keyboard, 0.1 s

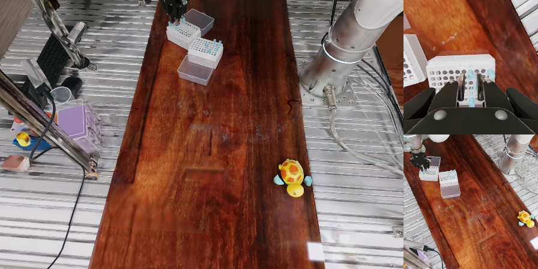R -104 592 791, 0 100 0, -78 0 62, 16. Camera 691, 0 89 45, 100 0 0

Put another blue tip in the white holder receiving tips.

> d1 s1
